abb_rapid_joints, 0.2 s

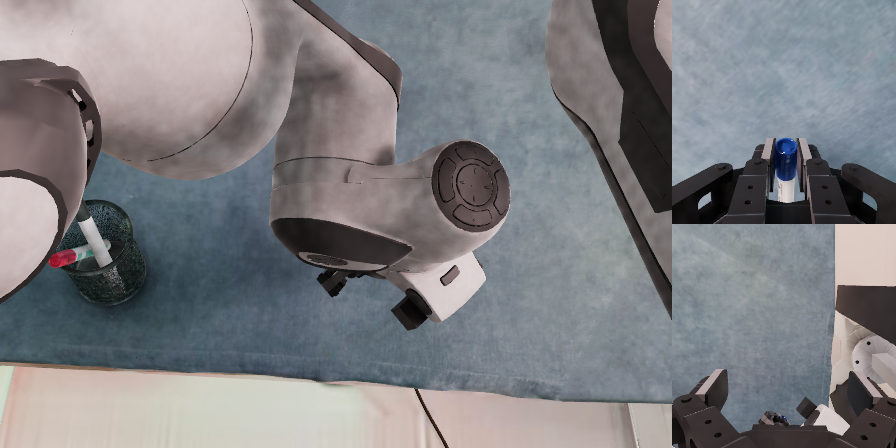R joints 1 -42 -1 -152 0 112 44, 333 -247 321, 2 0 -100, -100 -2 -2, 85. L joints -23 13 -20 -144 48 145 0, 340 -16 51, 21 29 -94, -78 63 2, 15. Camera -55 -50 916, 45 6 -89, 13 -99 0
T_ROB_R: MoveAbsJ [1.0,-41.7,-0.8,-152.4,-0.3,111.8,44.3], vmax, fine, tool0;
T_ROB_R: g_MoveTo 85.0;
T_ROB_L: MoveAbsJ [-22.8,13.1,-20.2,-144.4,47.6,144.7,-0.4], vmax, fine, tool0;
T_ROB_L: g_MoveTo 15.1;

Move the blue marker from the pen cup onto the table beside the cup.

T_ROB_L: MoveAbsJ [-24.6,16.0,-19.0,-142.4,52.0,143.6,-5.7], vmax, fine, tool0;
T_ROB_L: g_MoveTo 0.0;
